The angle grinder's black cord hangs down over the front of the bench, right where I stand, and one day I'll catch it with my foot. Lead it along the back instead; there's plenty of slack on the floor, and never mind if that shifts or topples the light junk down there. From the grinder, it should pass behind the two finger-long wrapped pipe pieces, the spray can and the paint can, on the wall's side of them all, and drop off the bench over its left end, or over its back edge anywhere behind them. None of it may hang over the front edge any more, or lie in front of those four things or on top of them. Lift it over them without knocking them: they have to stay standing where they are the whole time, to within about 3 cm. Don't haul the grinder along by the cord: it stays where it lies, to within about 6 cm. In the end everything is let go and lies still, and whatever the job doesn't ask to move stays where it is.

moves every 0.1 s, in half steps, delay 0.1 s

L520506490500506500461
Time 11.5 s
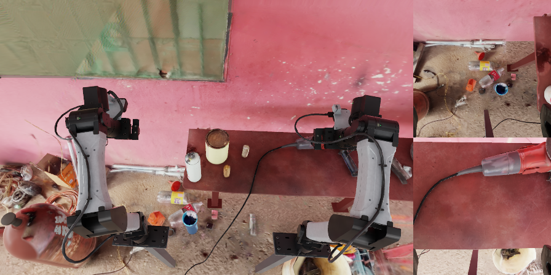C555 R603668362497588547600504499098 L427664371499584554600501500098

L538514482500514500461
L557520470500520500481
L568518464504524500500
L563514468504520500500
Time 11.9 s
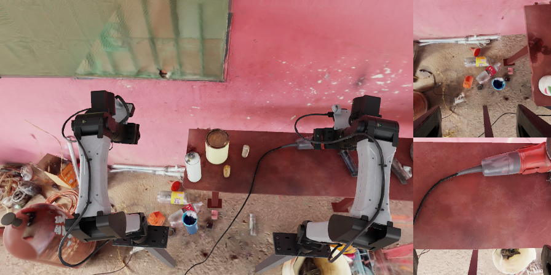C555 R603668362497588547600504499098 L433668368504586551600500491060

L562516466504520500500
L565520467504520499500
L568522464502522499500
L548514474502514499500
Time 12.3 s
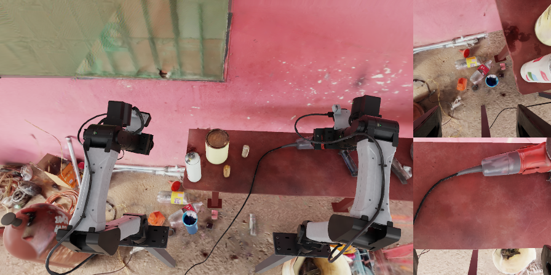C555 R603668362497588547600504499098 L446671362513585550597500475060

L548516476503512501500
L556520473504516500500
L566524465504518499500
L546516474504512499500
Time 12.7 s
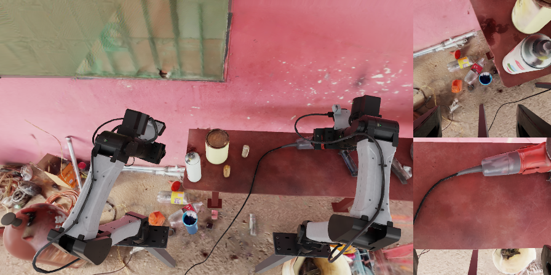C555 R603668362497588547600504499098 L457675357520585548593500462060

L546516474502510499500
L554518473503514501500
L565524467502518499500
L545518477504510499500
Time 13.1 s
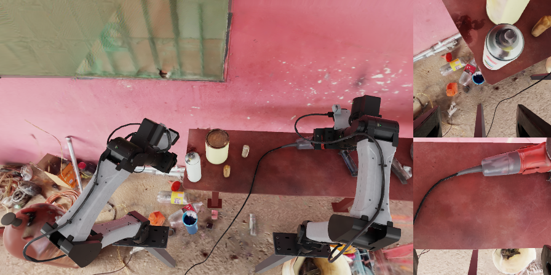C555 R603668362497588547600504499098 L468679352526586545587500451060

L543520478504510499500
L550522475504514499500
L563528468502518499500
L547522476502512499500
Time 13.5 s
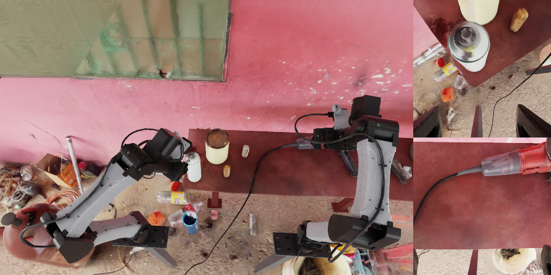C555 R603668362497588547600504499098 L478683346532585542580500440060

L545528479502510499500
L552534479503512501500
L562542471501516502500
L545534479501510502500
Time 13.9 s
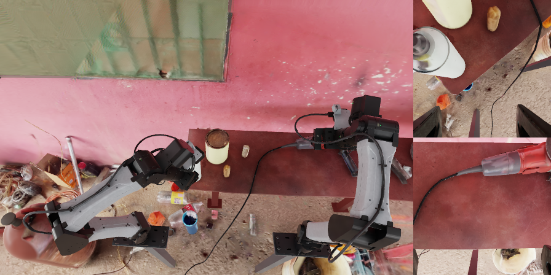C555 R603668362497588547600504499098 L488687341537584539573499432060

L544538479501510502500
L549542477502512499500
L558552472503516501500
L539542479501512502500
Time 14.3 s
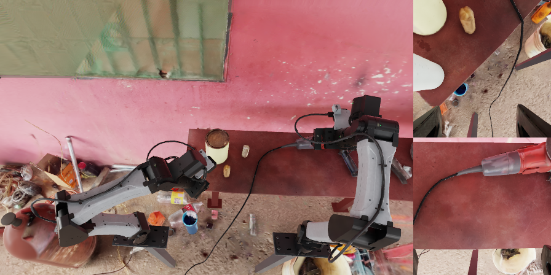C555 R603668362497588547600504499098 L498693337541584535566499425060

L537544480503510501500
L543550478504510499500
L549562471503514501500
L531552480501510504500
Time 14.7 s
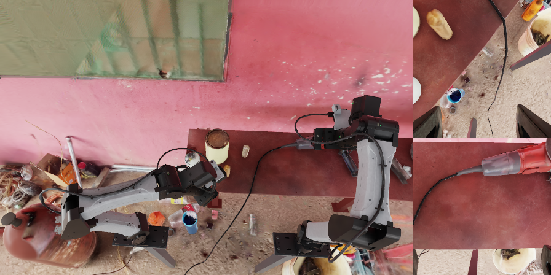C555 R603668362497588547600504499098 L506701332546583532559499419060

L528554483501508502500
L532560482503506497500
L536576476502508499500
L521564482501506504500
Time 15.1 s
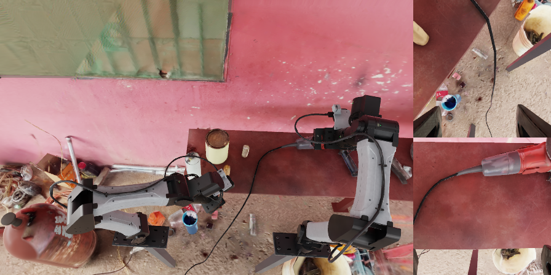C555 R603668362497588547600504499098 L513710328549582529553498415060

L514564486503502501500
L515568488503502497500
L513584484
L504572488501500504500
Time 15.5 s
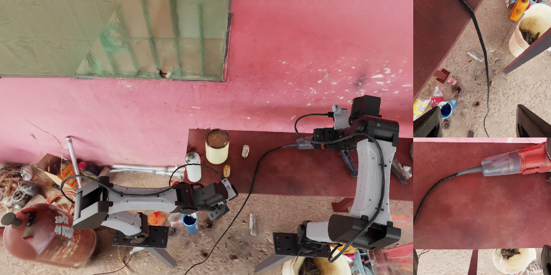C555 R603668362497588547600504499098 L518721325552581528550498413060

L501570491503498501500
L504572494505496496500
L501588491504496499500
L491574493503496503500
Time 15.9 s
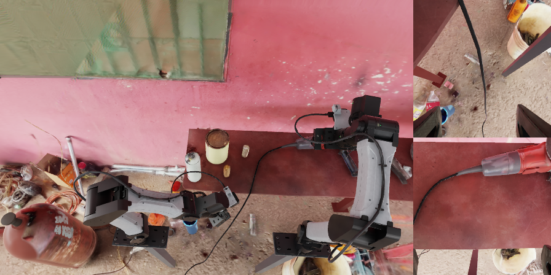C555 R603668362497588547600504499098 L520732324555579528549497413060

L491572493503496503500
L500572494504494499500
L497588493504494499500
L489572493503494503500
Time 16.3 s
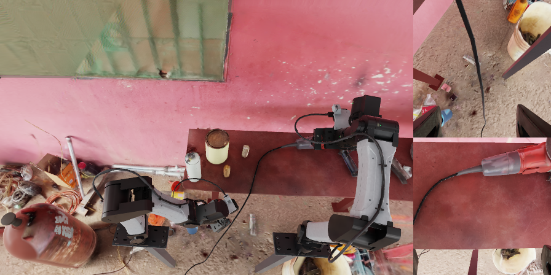C555 R603668362497588547600504499098 L521744322557577529549497413060

L487572494503494503500
L496572495505494496500
L492588495504494499500
L482574496503494503500
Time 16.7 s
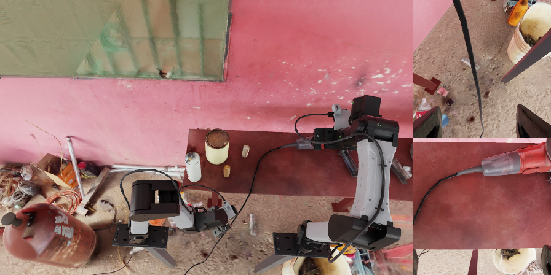C555 R603668362497588547600504499098 L522756320559574531550496413060

L483570496503494501500
L492572495505494496500
L487588494506494498500
L484572497505494502500
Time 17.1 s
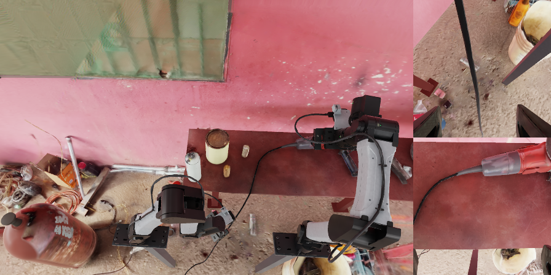C555 R603668362497588547600504499098 L522769319561573532551496414060

L492566501506494498500
L507564502505492490500
L504582499505492490500
L496566500505494496500
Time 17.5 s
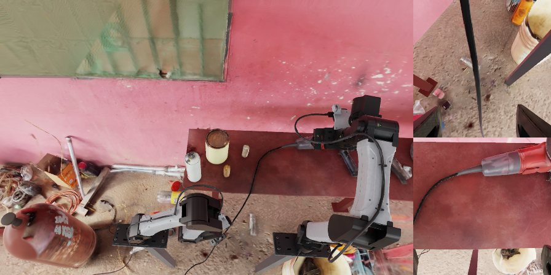C555 R603668362497588547600504499098 L520781318562571534552496415060

L504564505506494493500
L519564510508494488500
L519578512508494488500
L508562510506494493500
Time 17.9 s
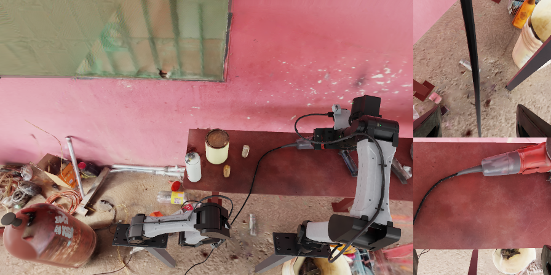C555 R603668362497588547600504499098 L521793318565567537553496415060

L513548512506496493500
L520538514507496491500
L520538514507496491500
L512534515508496493500
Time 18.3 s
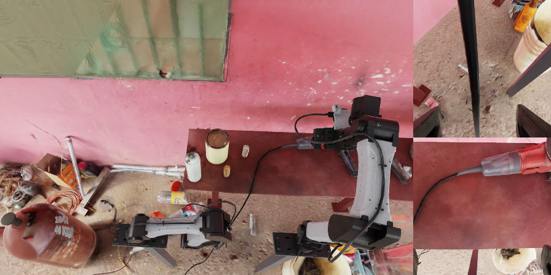C555 R603668362497588547600504499098 L524802319567564539554495416060

L511526513507498495500
L511520513507498497500
L509516514507498497500
L507516514507498497500
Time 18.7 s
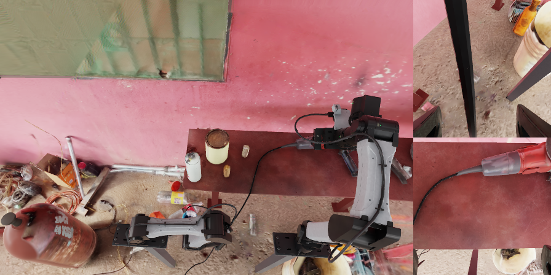C555 R603668362497588547600504499098 L526807319569561539553494416060

L504516516506498498500
L506514517506498498500
L506512517505498496500
L504508511506498498500
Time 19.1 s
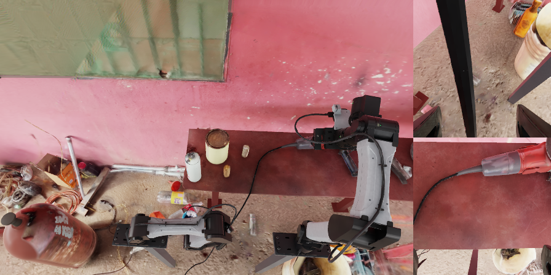C555 R603668362497588547600504499098 L527809320569560540554495416060

L499506509
L499502509
L499502509
L498502507
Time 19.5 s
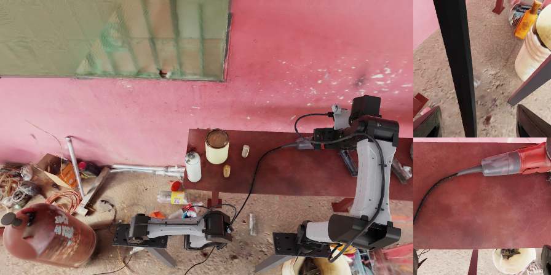C555 R603668362497588547600504499098 L528810320570559541553495416060

L498502507
L498502507
L500500504
hold
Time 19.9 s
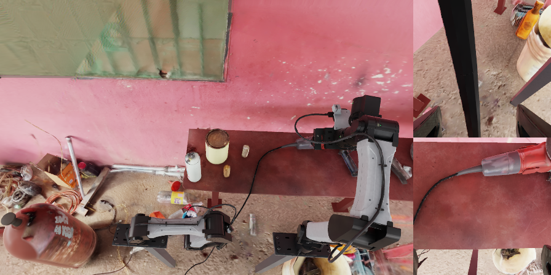C555 R603668362497588547600504499098 L528810321569559542554496416060

hold
hold
hold
L500500500499500498460
L500500500499500498460
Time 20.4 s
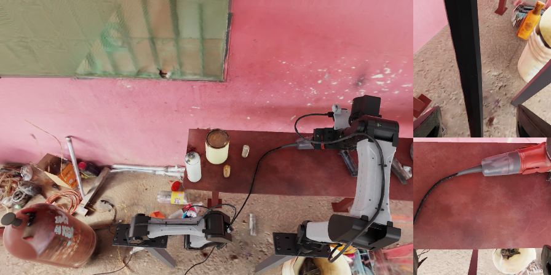C555 R603668362497588547600504499098 L528810321569558542554496416049

L498502501498500501462
L500502500498500501480
hold
hold
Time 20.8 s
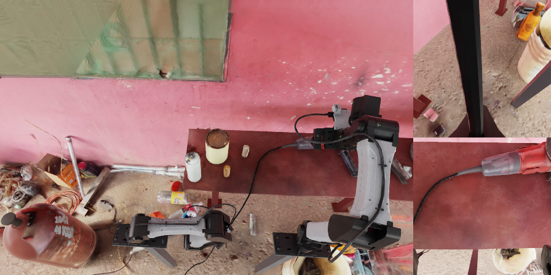C555 R603668362497588547600504499098 L528810322570558543554496416004

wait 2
L495480487503504503498
L489460476507508508498
L487426464513512512498
L490396455518518513498
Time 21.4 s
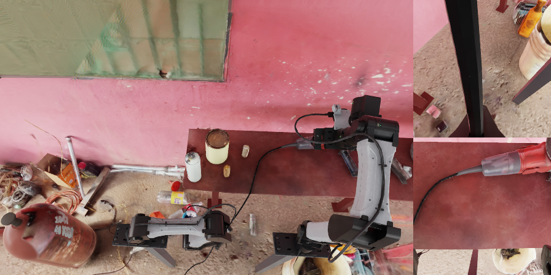C555 R603668362497588547600504499098 L525808320568561542553499415004

L496368455522518509498
L494354460527518509498
L490348467529516508498
L488344474530514506498
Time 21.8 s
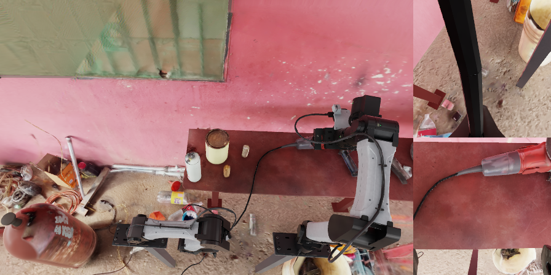C555 R603668362497588547600504499098 L521791312565565539542512410004

L488344485531512503498
L488342492533510503498
L489342504532508501498
L491338510533506496498
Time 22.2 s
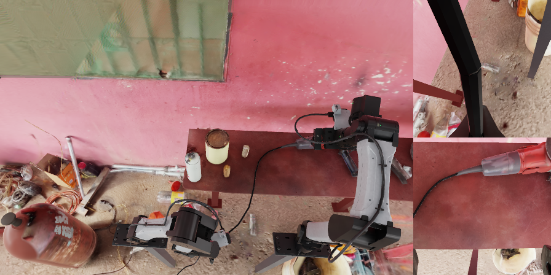C555 R603668362497588547600504499098 L516769308562566542533528410004

L489342521533504496498
L490342525533504496498
L487346533533504498498
L486348537535504497498
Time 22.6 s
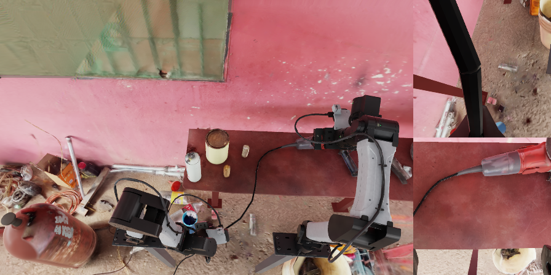C555 R603668362497588547600504499098 L512746311560563549527542413004

L491346544535504497498
L497342550535504497498
L496342559535502497498
L491344563536502499498
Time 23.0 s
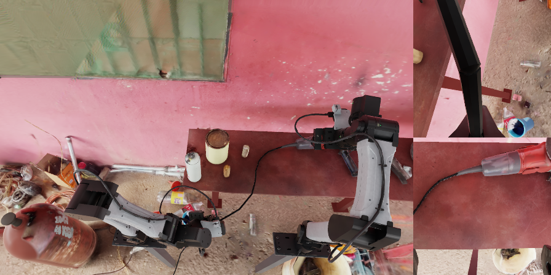C555 R603668362497588547600504499098 L507725317558558557522556420004

L485350569536500504498
L483354575536500506498
L481358580537500508498
L475364582536502512498
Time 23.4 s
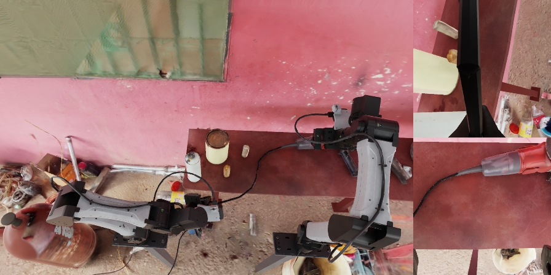C555 R603668362497588547600504499098 L504705329555551566521568430004

L471368581535502515498
L470372580534504517498
L471376581532506518498
L471378581530506519498
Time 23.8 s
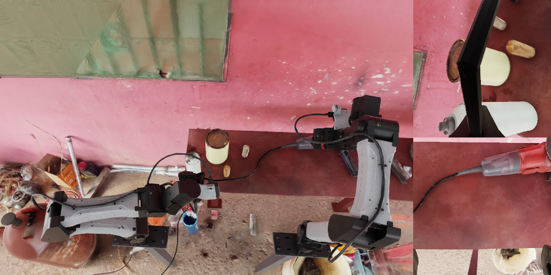C555 R603668362497588547600504499098 L498688344547544577518580443004

L471380581529506521498
L471382581529506521498
L477398570524508519498
L483408558523508515498
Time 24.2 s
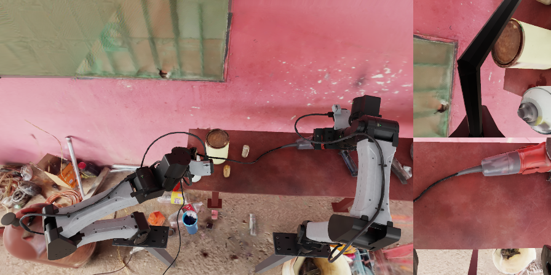C555 R603668362497588547600504499098 L491673360538540584510588454004

L498430529516510509498
L505446507513510501498
L507454497509508497498
L503458497508506493498
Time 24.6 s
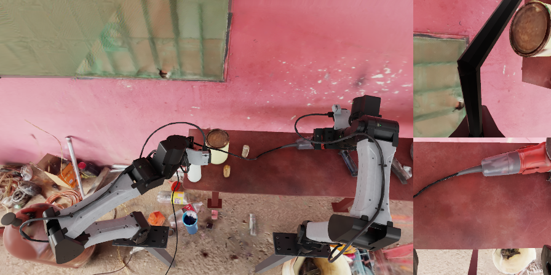C555 R603668362497588547600504499098 L489668366536539585501591458004

L503458497507504491498
L501458497509504490498
L501462497507502491498
L499472496505500492498
